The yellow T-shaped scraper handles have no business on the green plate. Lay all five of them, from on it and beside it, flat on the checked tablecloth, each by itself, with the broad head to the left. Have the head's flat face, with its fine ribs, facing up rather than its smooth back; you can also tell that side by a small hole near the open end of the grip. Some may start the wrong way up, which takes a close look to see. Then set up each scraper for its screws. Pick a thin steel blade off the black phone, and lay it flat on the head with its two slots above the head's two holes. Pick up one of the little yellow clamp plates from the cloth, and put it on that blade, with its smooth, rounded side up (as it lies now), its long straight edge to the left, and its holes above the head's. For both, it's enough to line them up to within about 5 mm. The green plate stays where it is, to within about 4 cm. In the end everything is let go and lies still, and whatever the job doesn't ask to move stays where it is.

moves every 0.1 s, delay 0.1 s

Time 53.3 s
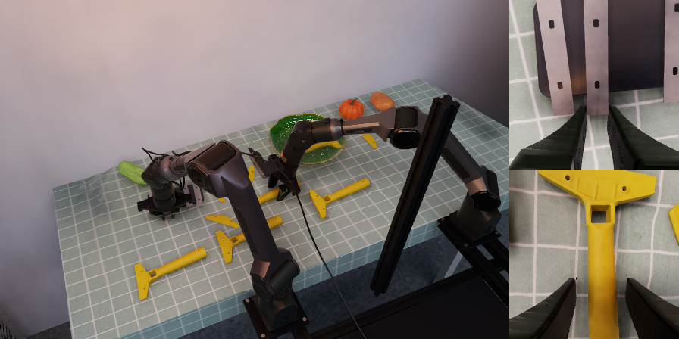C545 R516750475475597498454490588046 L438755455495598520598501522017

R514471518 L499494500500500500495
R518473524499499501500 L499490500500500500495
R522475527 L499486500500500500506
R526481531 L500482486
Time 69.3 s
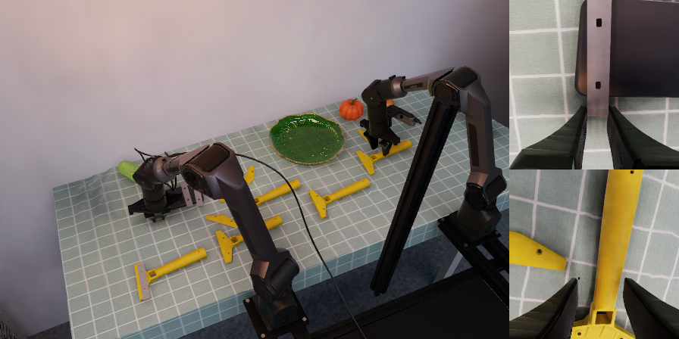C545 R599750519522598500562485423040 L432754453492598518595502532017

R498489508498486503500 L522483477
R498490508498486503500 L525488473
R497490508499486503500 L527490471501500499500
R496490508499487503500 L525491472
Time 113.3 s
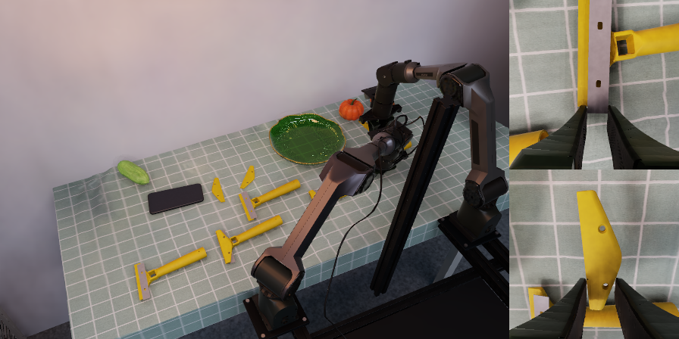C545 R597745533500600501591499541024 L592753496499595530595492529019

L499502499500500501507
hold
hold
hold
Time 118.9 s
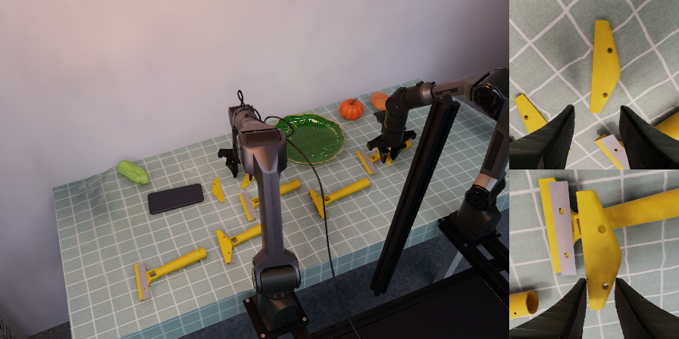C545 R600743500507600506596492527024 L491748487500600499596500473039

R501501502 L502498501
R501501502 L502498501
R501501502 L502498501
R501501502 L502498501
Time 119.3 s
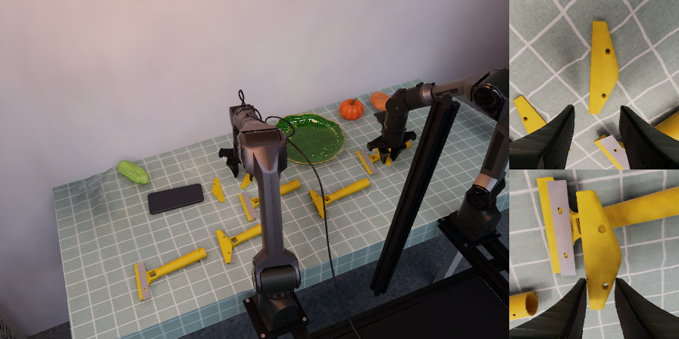C545 R600743500507600507596492526024 L492748487500600498596500472039

hold
hold
hold
hold
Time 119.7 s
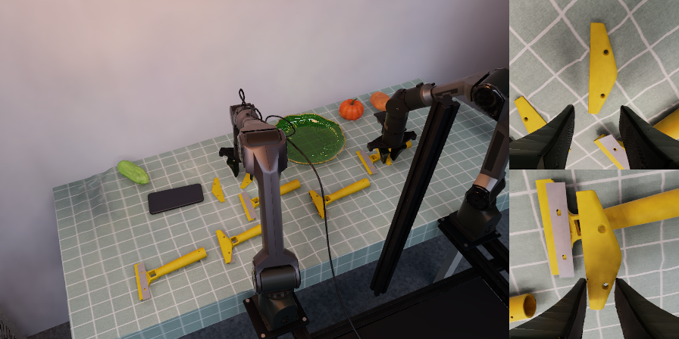C545 R600743501507599508596491527024 L492747487500600498596499471039

R495501500 L501504500
R490502500 L501509500501501500500
R479507501501503501500 L502517500
R470511504502504502500 L502524499502502500500
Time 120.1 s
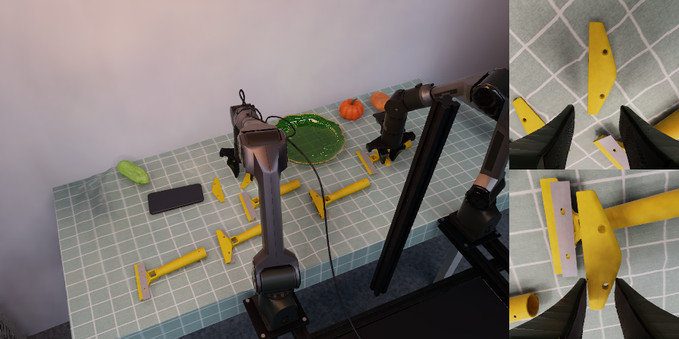C545 R598744500507599508596491527024 L492748487500600498596499471039

R472517504503504502500 L502523499
R478521504502504502500 L502519499
R487519503501503501500 L502513500
R492515503 L501509500
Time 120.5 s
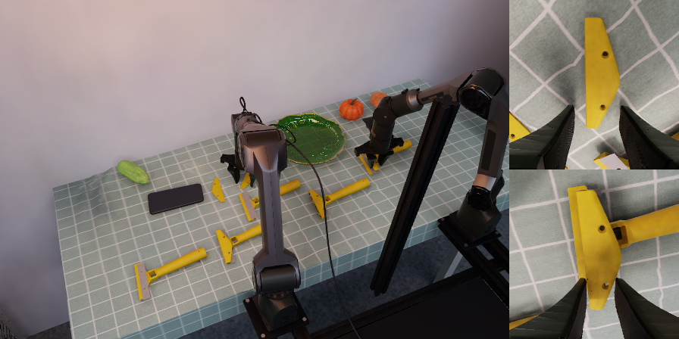C545 R590750500506599510597492522024 L492755487499600499595500468039

R495510503 L501506499
R497507503 L502504499
R498505502 L502504499
R499503502 L502504499
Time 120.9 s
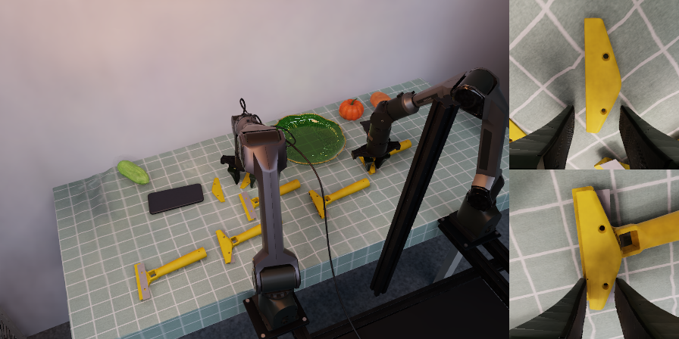C545 R589752501505599510597493521024 L492755487499600499595500468039

R499502501 L502504499501499499495
R499502501 L501503499500499499495
R499503501 L501502499500499500492
R499502501 L500502500500499500492
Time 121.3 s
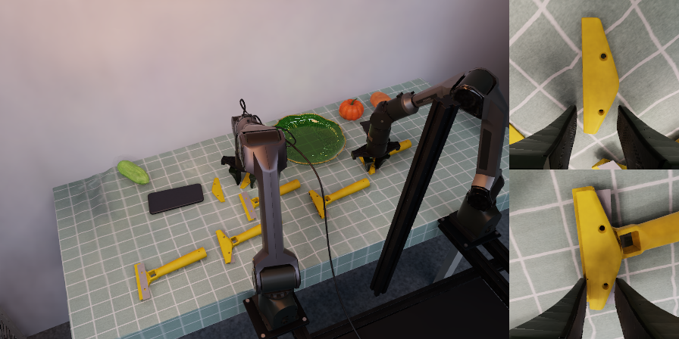C545 R590753501505599510597492521024 L493756487500600499595500469034

R499501501501500500514 L499502500500499500492
R499500501501500500512 L499502500500500500492
R499500501500500500506 L499496499500499500492
R500500500 L499490499500499500492
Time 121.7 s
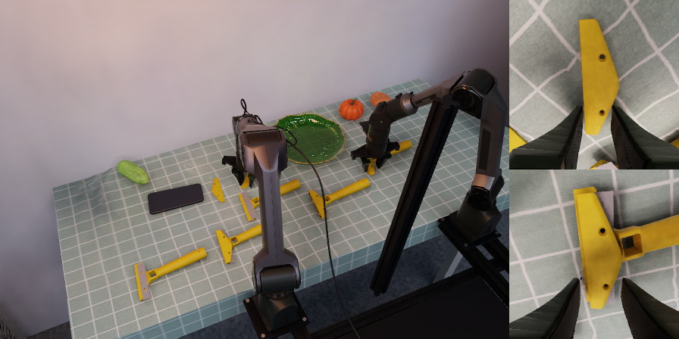C545 R589753501506599511597492521036 L493756487500600500595500468024

R500495500 L503481489500495500495
R500491499 L507472478500492499495
R500477499 L510471472501489499506
R501465499 L512473472501489498500
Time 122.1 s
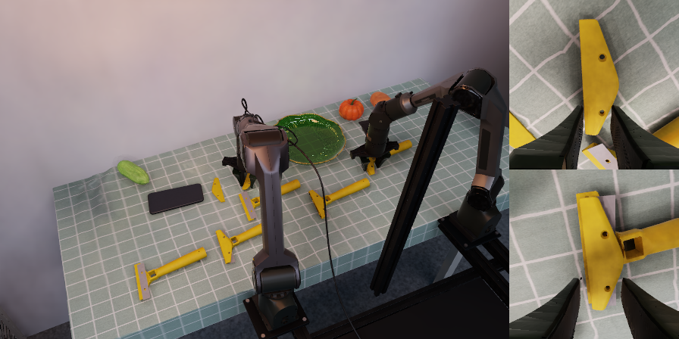C545 R589751502505599511597492521036 L495751481500600499597499475023

R501457498 L512479473501488498500
R501455497 L512482475502488498500
R502464496 L512485477502488498500
R503474496 L511486479502488498500
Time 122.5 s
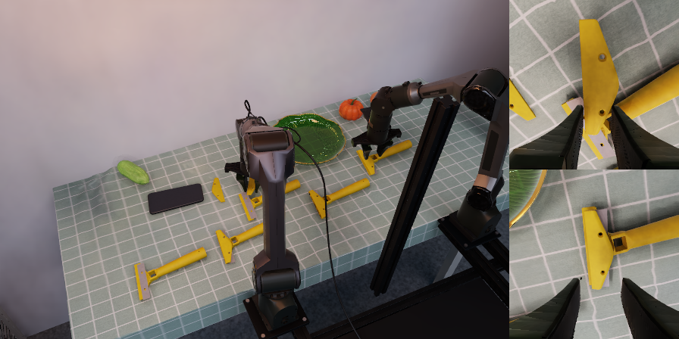C545 R588739503505599512597492522036 L498747473502600499599498486023

R502486495 L510488481502488498500
R502492496 L509489483502488498500
R501495496 L509490485502488498500
R501496497 L509490486502488498500
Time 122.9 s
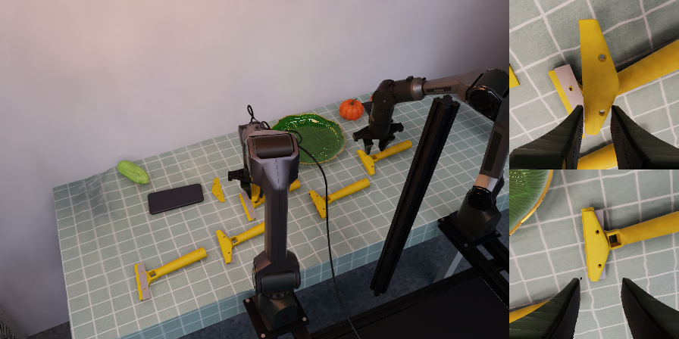C545 R588736502506599512597492522036 L500745465504600500600496499023

R500496497 L508491487502488498500
R500495497 L507492488502488498500
R501496497 L505493493502492499500
R501498498 L505494495502492499500
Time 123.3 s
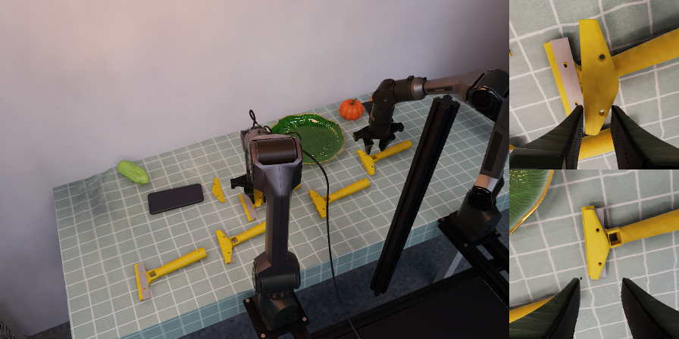C545 R588735502505599511597492522036 L503744460505600502599495512023

L505494496502492499500
L504495496502493499500
L504496495502492499500
L504497495502491498500
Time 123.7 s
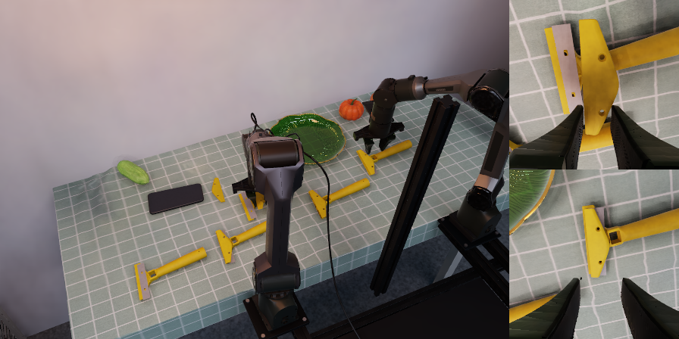C545 R588734502505599511597493522036 L504744458505600503598494521023

L504496496502492498500
L503497499502493499500
L502497500502494499500
L502496501501496499500
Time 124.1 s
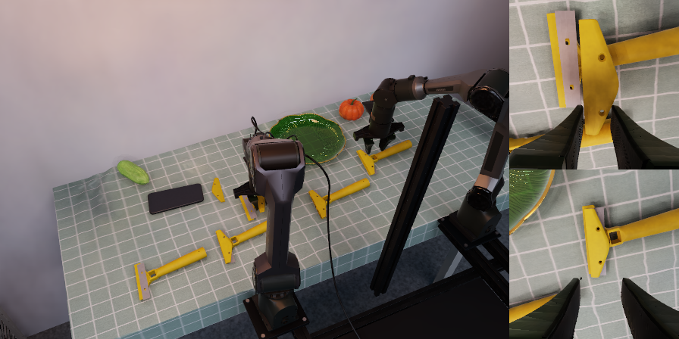C545 R588734502505599511597493522036 L504745456506600504596493528023

L502495502
L501494502
L501494502
L501494502
L501495502
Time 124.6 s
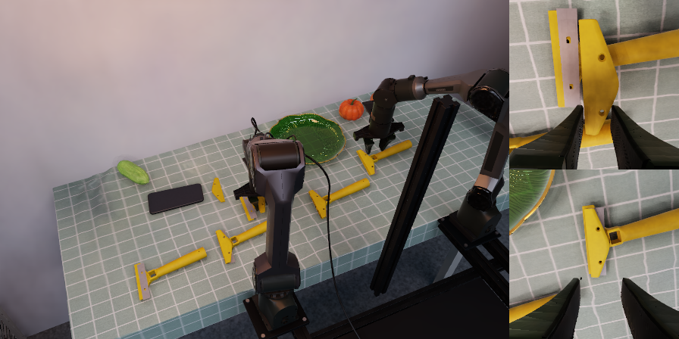C545 R588734502505599511597493522036 L505745456506600505595492530023

L501496502
L500497502
L500498501
hold
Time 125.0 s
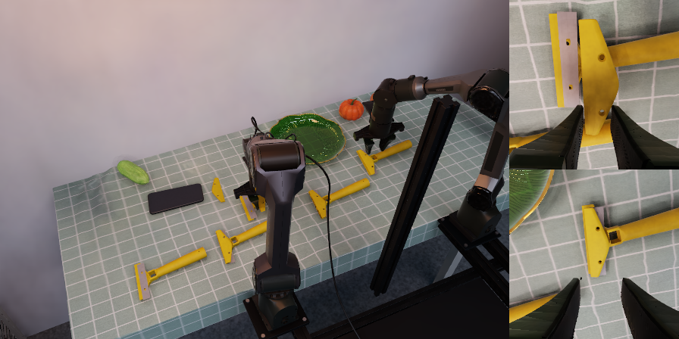C545 R588734502505599511597493522036 L505744457507600506595492530023

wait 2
L495502500
L489504499501501500500
L481512498502503500500
L473520497502504501500
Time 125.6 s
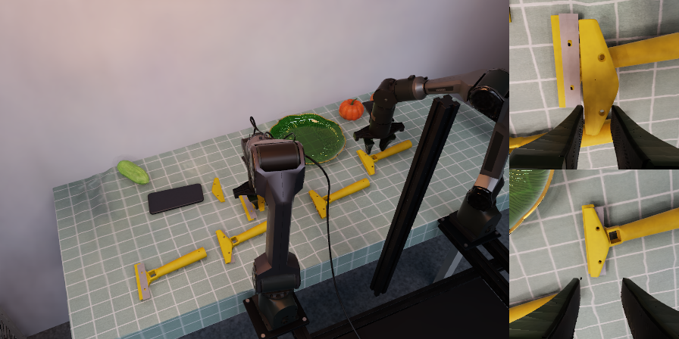C545 R588734502505599511597493522036 L503744457507600507595491529023

L477524496501504501500
L485525495
L493519495
L497515496
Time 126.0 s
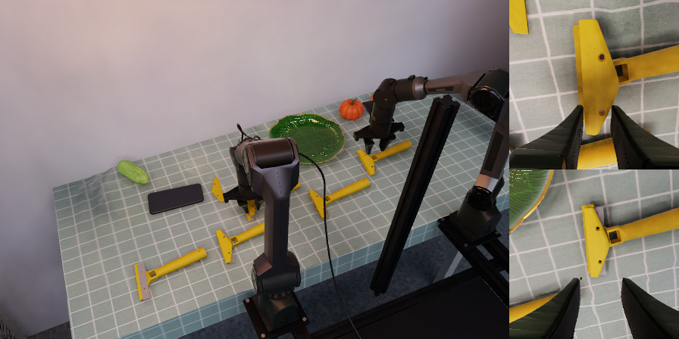C545 R588734502505599511597493522036 L497749457507599508596491526023

L498511496
L498509495
L498508495
L498507495
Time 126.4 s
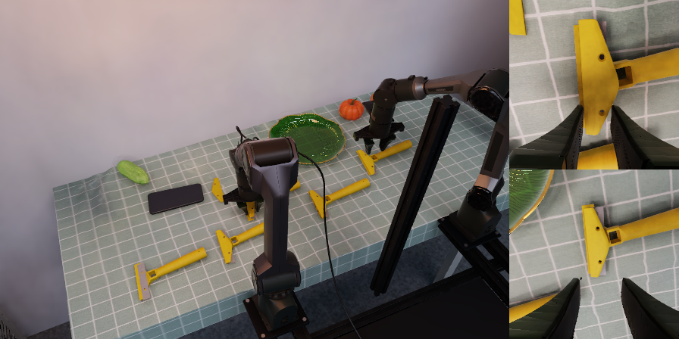C545 R588734502505599511597493522036 L497751457507599508596491526023

L498507495
L498507495
L498506496499500500514
L499503498500500500512
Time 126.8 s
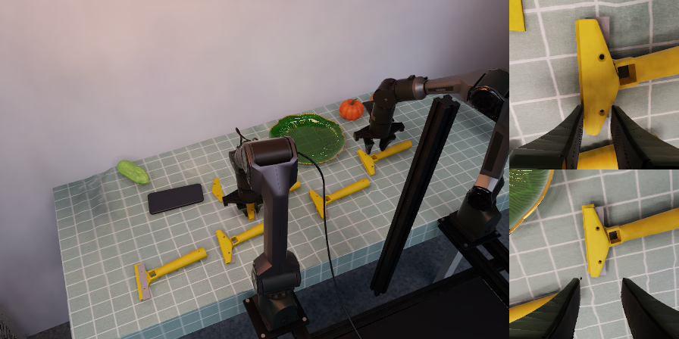C545 R588734502505599511597493522036 L497752456507599508596491526026

L499501499500500500506
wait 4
L500500500
L500494500
L500488500
L492483507499500500506
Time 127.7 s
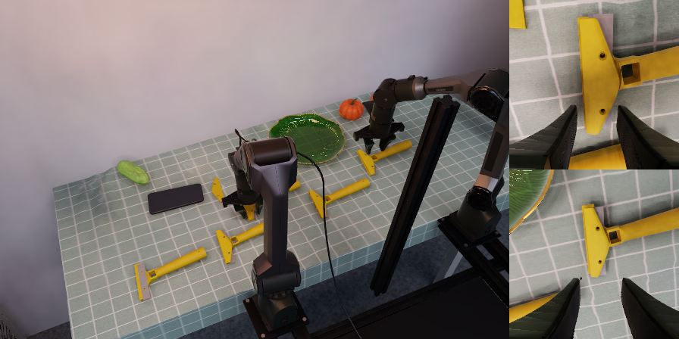C545 R588734502505599511597493522036 L497752456507599507596491526035

L482478515498500501506
L475480522
L473486521497500502500
L475491518496500502500
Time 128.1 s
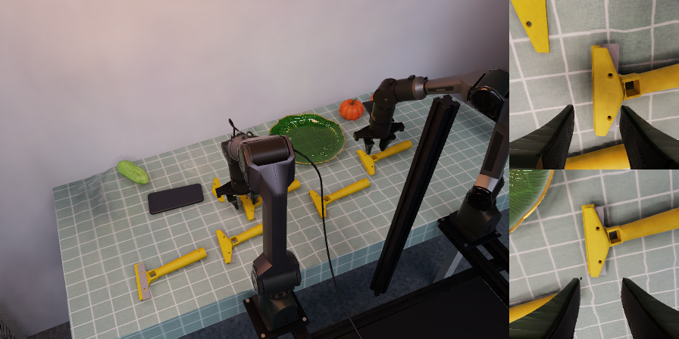C545 R588734502505599511597493522036 L491747461507600507596492526040

L477493517496501502500
L478494515496501502500
L480495514497501502500
L481496513497501502500
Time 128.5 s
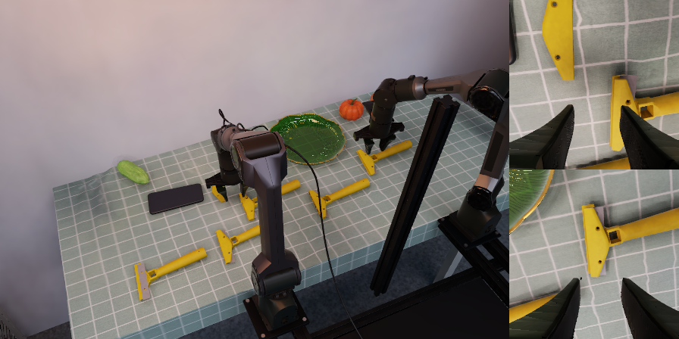C545 R588734502505599511597493522036 L484746467506600503596494527040

L482496512497501502500
L484496511496500502500
L485497510496500502500
L486497509496500502500
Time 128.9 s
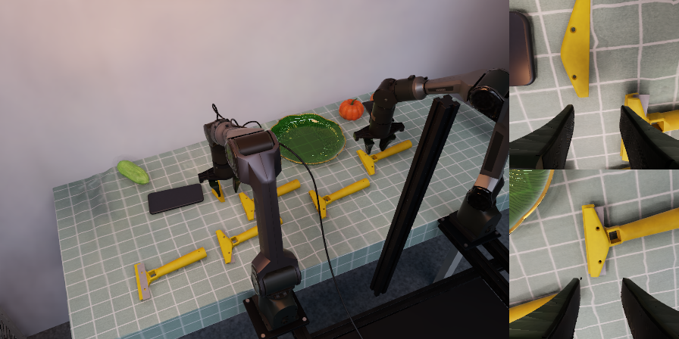C545 R588734502505599511597493522036 L479746471505600499596496526040

L488497507497500502500
L491497505
L492498504498500502500
L491498505497500502500
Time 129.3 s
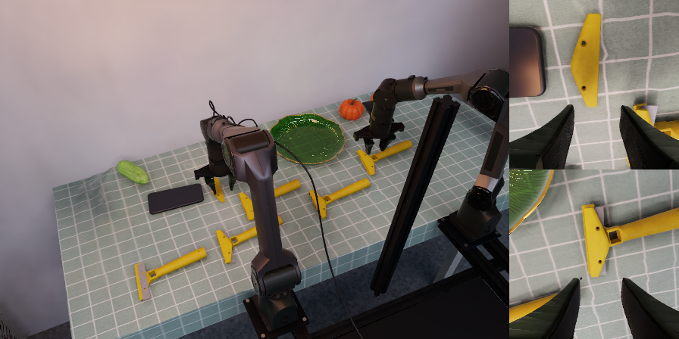C545 R588734502505599511597493522036 L476747473504600497596497526040

L492498505
L492499504
L493500503498500502500
L495499502
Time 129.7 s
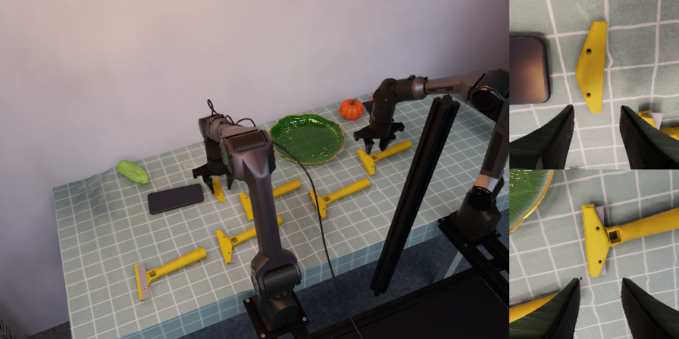C545 R588734502505599511597493522036 L475748474503600495597498526040

L496497501
L497496501
L498495501
L498496501
L498495501
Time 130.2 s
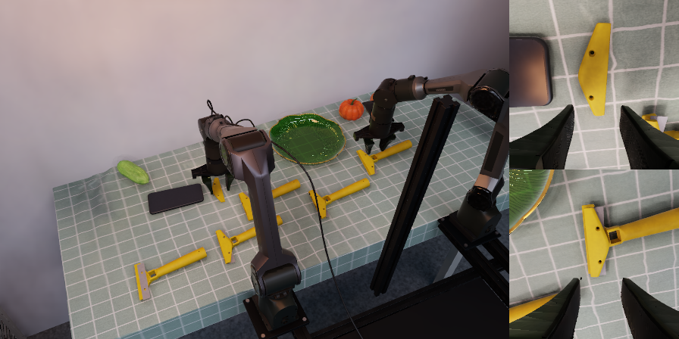C545 R588734502505599511597493522036 L474748474503600494597499526040

L498496501
L499497501
hold
hold
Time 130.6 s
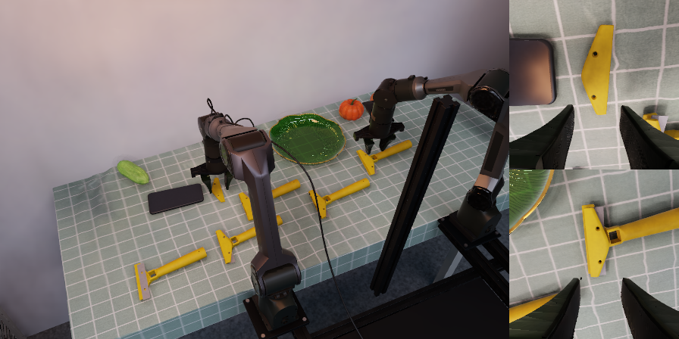C545 R588734502505599511597493522036 L473748475502600493597500526040

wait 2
L501504500
L502509499
L502517499501502501500
L502525497
L502525497
L502521498
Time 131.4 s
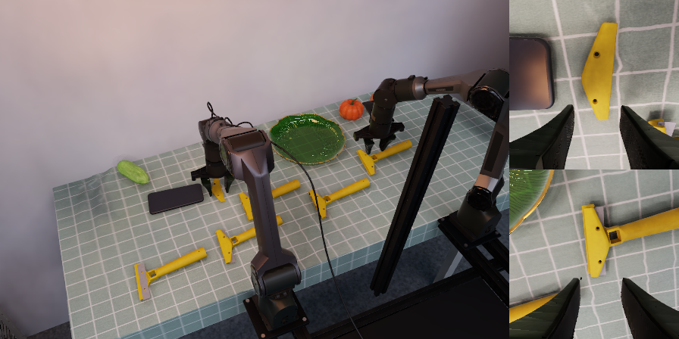C545 R588734502505599511597493522036 L473752474501600493596501526040

L502514499
L502510499
L502507499
L502506499
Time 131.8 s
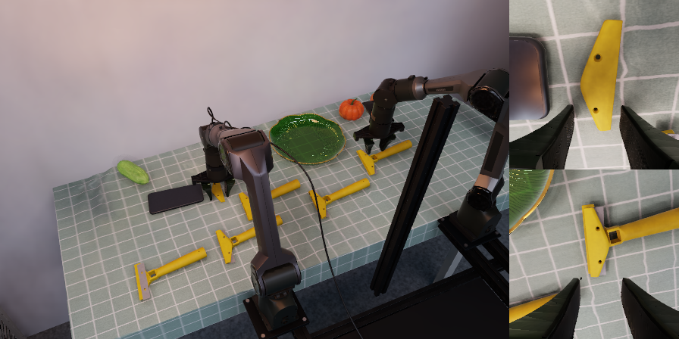C545 R588734502505599511597493522036 L473755474501600494596501526040

L502506499
L502505498
L502505499500501500495
L502504499500501500495
